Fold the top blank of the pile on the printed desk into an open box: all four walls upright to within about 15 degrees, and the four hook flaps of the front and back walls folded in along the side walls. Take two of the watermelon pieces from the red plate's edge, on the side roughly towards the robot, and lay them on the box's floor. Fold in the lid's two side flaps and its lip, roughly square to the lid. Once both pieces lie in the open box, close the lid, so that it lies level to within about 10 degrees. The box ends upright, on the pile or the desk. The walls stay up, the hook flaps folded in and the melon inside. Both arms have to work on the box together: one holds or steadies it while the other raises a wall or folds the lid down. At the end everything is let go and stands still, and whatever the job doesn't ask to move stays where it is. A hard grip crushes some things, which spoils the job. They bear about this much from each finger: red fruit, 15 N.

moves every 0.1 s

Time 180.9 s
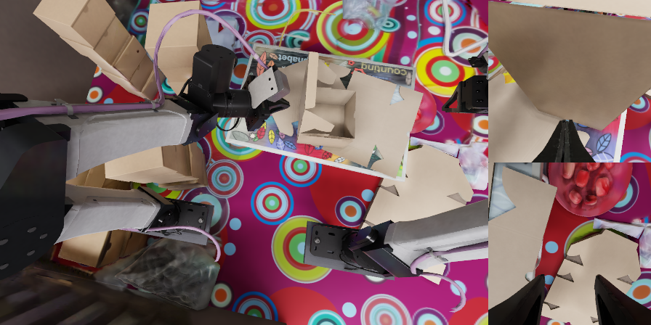C578 R617622304505599513600496492043 L515608306588544516519498402000

R560546534515487497500 L500489505
R553553537515488497500 L501491504
R549556539516489496500 L501494502
R542560541515491495500
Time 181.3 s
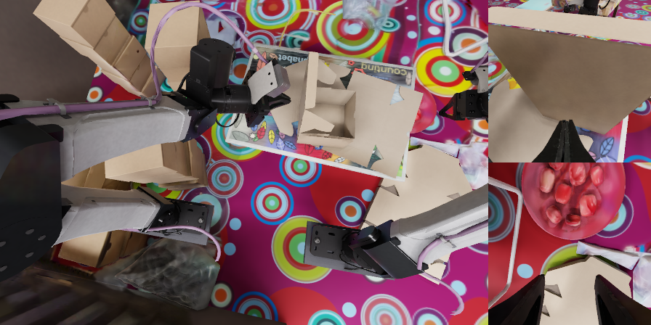C578 R632643311502598522600498499043 L516605307589542516518499402000

R536562541514492495500
R525559542512494495500
R517556541511495495500
R511540535509497495500
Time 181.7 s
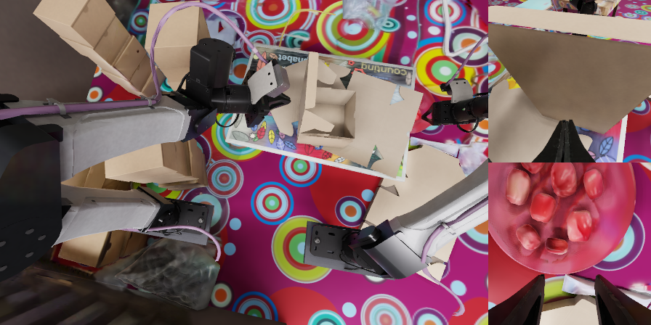C578 R637666318502596527600497502043 L515605307589542516518499402000

R508527531508497496500
R507510525507498496500
R509499519507499497500
R509496514506500497500
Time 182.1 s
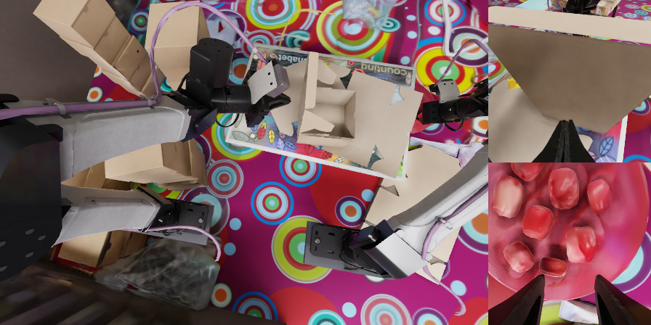C578 R637672322503596529600495504043 L515605307589542516518499402000

R508496511505500498500
R507496510504500498500
R506497510504500499500
R505498508504500499500
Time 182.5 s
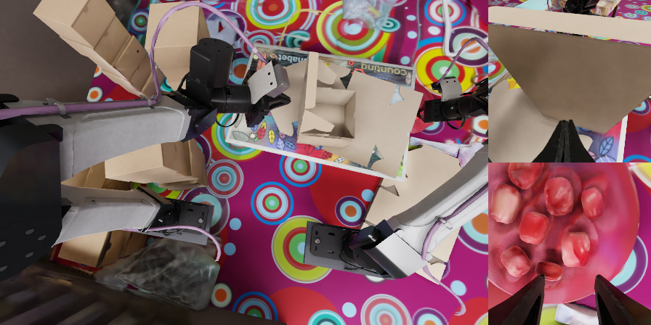C578 R638670324505595532600493504043 L515605307589542516518499402000

R503500505
R500503501
R499503499
R499502499
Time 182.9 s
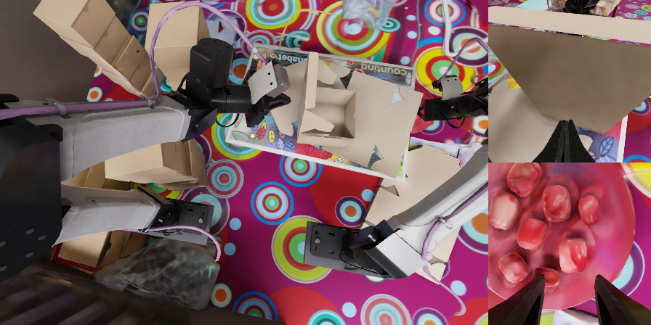C578 R639671325505594534600493504043 L515605307589542516518499402000

hold
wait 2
R502508504499502501500
R505518508500504501500
R505524509499504502500
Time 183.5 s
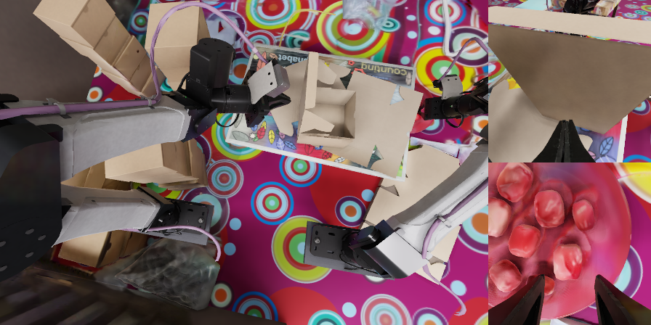C578 R641673327506594534600493502043 L515605307589542516518499402000

R500527506498504502500
R498522506498502502500
R498517506
R499512506
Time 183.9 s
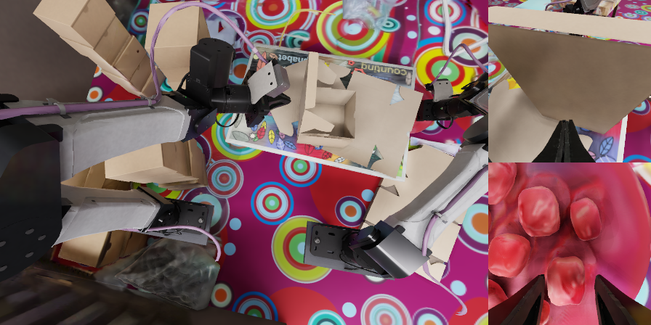C578 R641681330505594534600495500043 L515605307589542516518499402000

R498510504
R497507500
R497504499
R497502499
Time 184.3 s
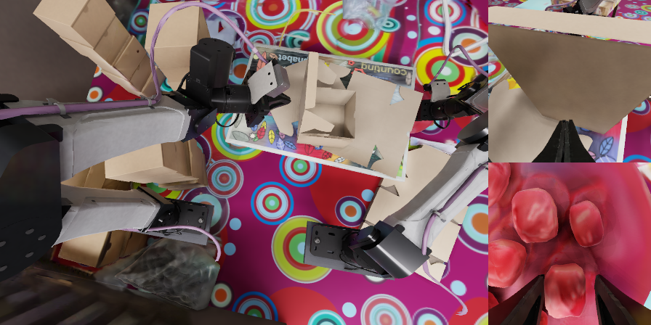C578 R641683330505594534600495500043 L515605307589542516518499402000

R498501499
R498501499
R497502498
R497502498
R498502498
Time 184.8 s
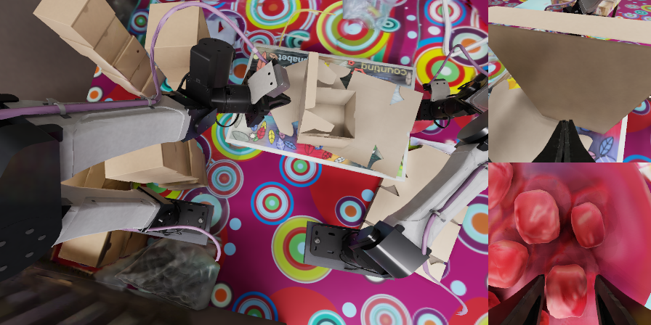C578 R641683331505594534600495500043 L515605307589542516518499402000

R499502498
R500502498
hold
hold
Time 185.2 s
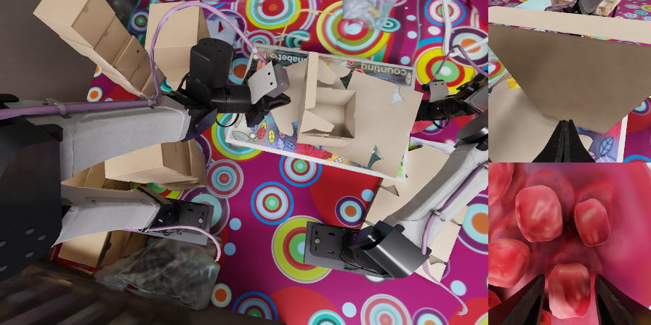C578 R640683330504594533600495500043 L515605307589542516518499402000

hold
hold
R501499500501500500495
R501499500501500500495
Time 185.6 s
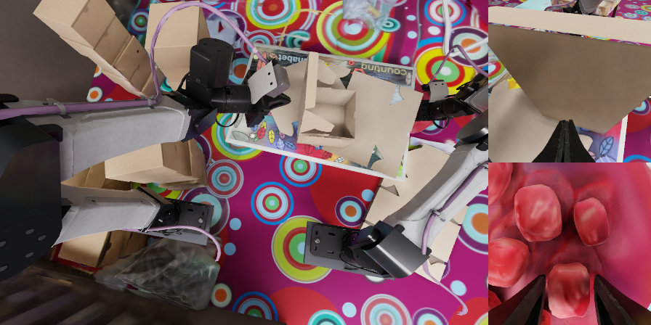C578 R640683330505594532600495500040 L515605307589542516518499402000

R501499500501500500495
R501499500501500500495
R500499501501500500495
R500499501501500500495
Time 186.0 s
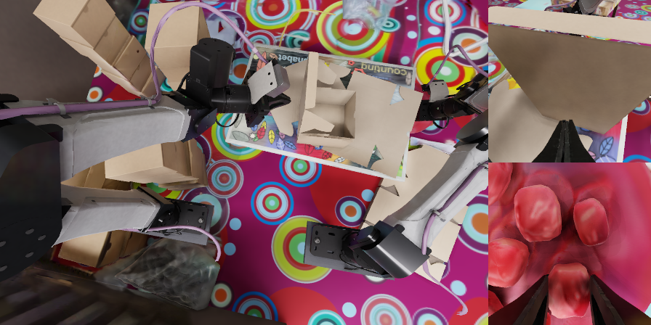C578 R640683330505594533600495500033 L515605307589542516518499402000

R500499501500500500495
R500500500500500500495
hold
hold
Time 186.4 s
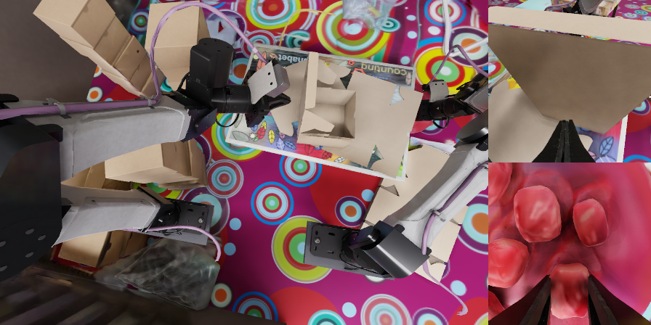C578 R640683330505594533600495500029 L515605307589542516518499402000

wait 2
R500500500500500500495
R500500500500500500495
R500500500500500500495
R500499500500500500508
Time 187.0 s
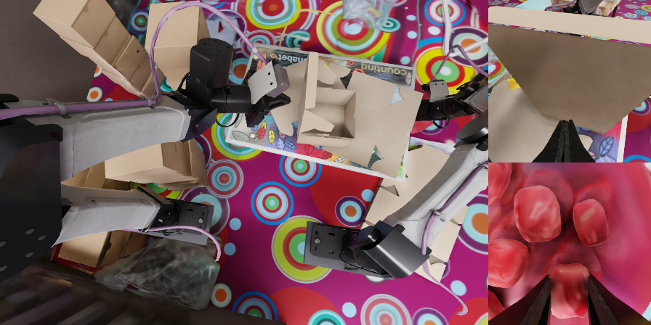C578 R640683330505594533600495500029 L515605307589542516518499402000

hold
R500490500
R500481500
R500462496
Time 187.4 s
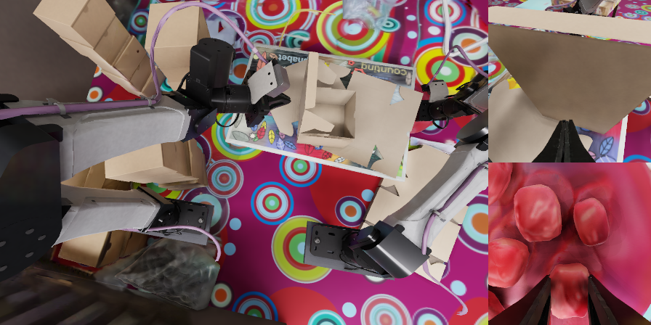C578 R640683330505595532600495500029 L515605307589542516518499402000

R501443492
R504420489
R509404489503500497500
R506400484504503498500
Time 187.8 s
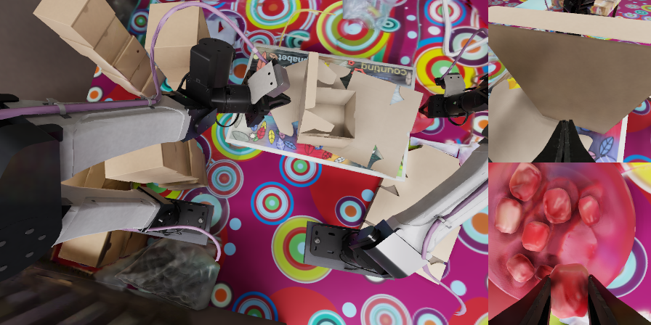C578 R639665325504595531600496499029 L515605307589542516518499402000

R497405478503505500500
R482415474502510504500
R470422473501514507500
R461427473501519509500
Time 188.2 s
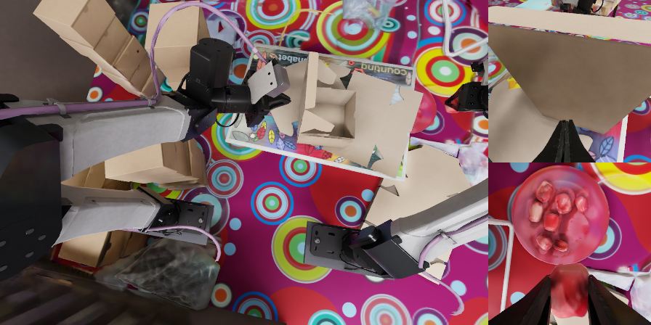C578 R634640317505595532599498488029 L515605307589542516518499402000

R457427474501522510500
R450432476502523510500
R443437480502523509500
R433449483501522509500
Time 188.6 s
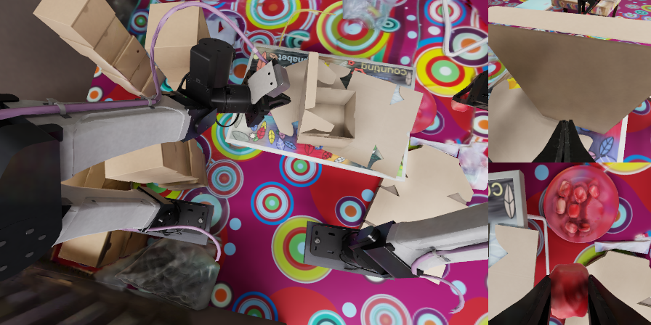C578 R619621310504594533594507468029 L515605307589542516518499402000

R429459485501521508500
R426471488500519507500
R426480490500518506500
R429485493500517504500
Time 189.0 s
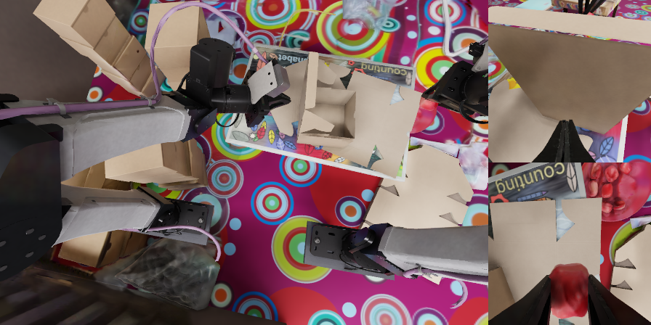C578 R592613308501595532588514456029 L515605307589542516518499402000

R432488494500517503500
R437488497501517502500
R441488498502517501500
R444488499503517500500
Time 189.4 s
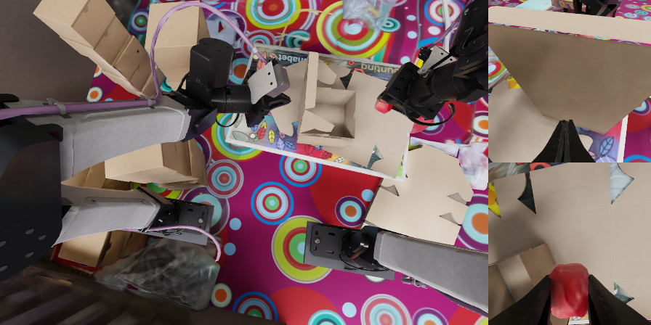C578 R567612306499596529583517448029 L515605307589542516518499402000

R446489499503517500500
R450492500504516500500
R454495500504515500500
R467501500504513499500
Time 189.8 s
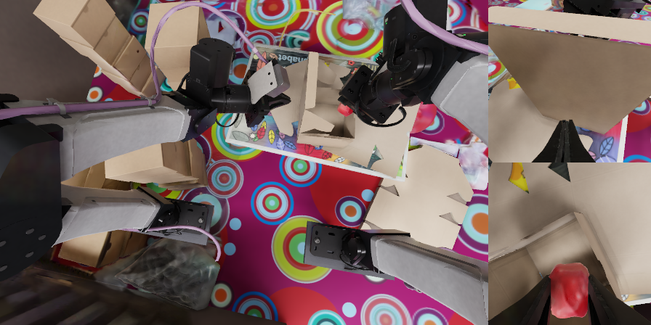C578 R547612305499596529579518441029 L515605307589542516518499402000

R478503501504511498500
R493501503505509498500
R502497505504507497500
R507495505504505497500
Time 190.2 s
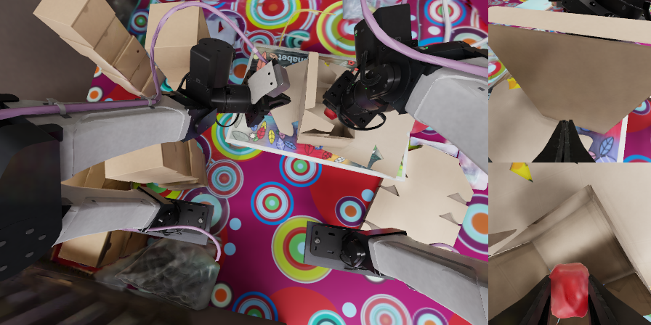C578 R542614305500596529574519436029 L515605307589542516518499402000

R506494505504503497500
R505494505504502497500
R505494504503502497500
R505495503503501497500
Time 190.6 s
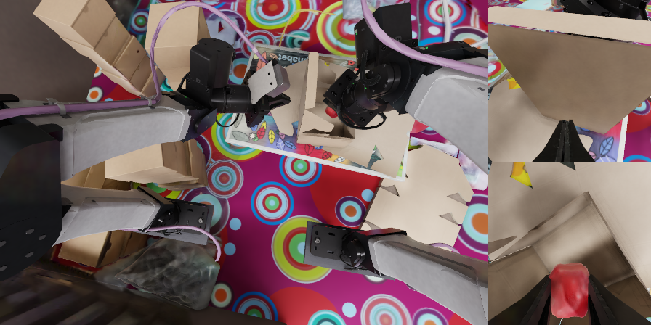C578 R543614305502595530573519435029 L515605307589542516518499402000

R503495502
R501496502
R500496501
R499498500
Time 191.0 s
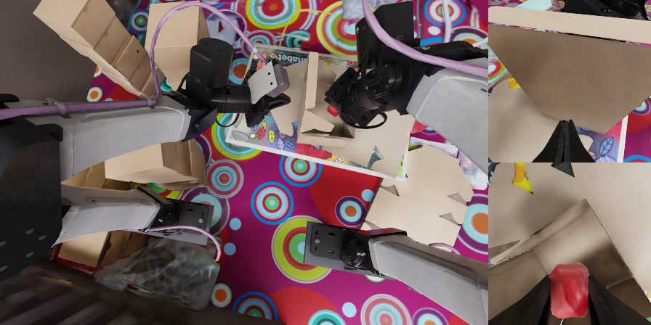C578 R544613306504595532573519435029 L515605307589542516518499402000

hold
hold
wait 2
R499512503
R497523506
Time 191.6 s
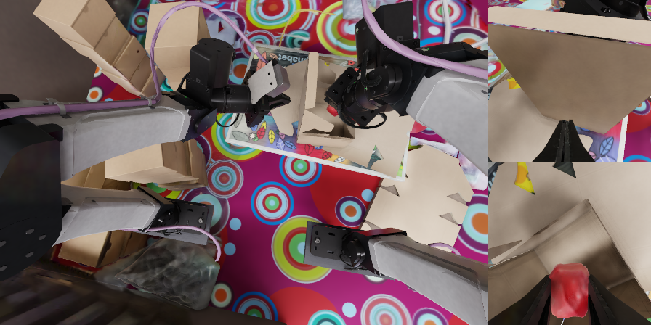C578 R544614306504594533574520435029 L515605307589542516518499402000

R496533509
R495540511
R495540512
R495536513
